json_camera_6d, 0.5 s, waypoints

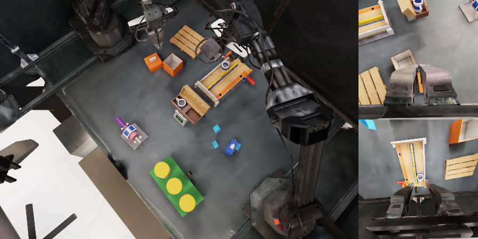R 164 -221 750, 3 31 95, -60 -76 26, 33. L -70 -260 763, 22 75 63, -92 37 -11, 0. Camera 793, -1 -29 -96
{"right": {"position": [0.164, -0.221, 0.750], "rotation": [-0.800, 0.577, -0.165, -0.600, -0.756, 0.261], "gripper": 0.033}, "left": {"position": [-0.070, -0.260, 0.763], "rotation": [0.311, 0.556, -0.771, -0.924, 0.367, -0.108], "gripper": 0.000}}

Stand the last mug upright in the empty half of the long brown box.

{"right": {"position": [0.179, -0.222, 0.797], "rotation": [-0.745, 0.642, -0.182, -0.667, -0.710, 0.226], "gripper": 0.032}, "left": {"position": [-0.070, -0.260, 0.763], "rotation": [0.310, 0.556, -0.771, -0.924, 0.367, -0.107], "gripper": 0.000}}
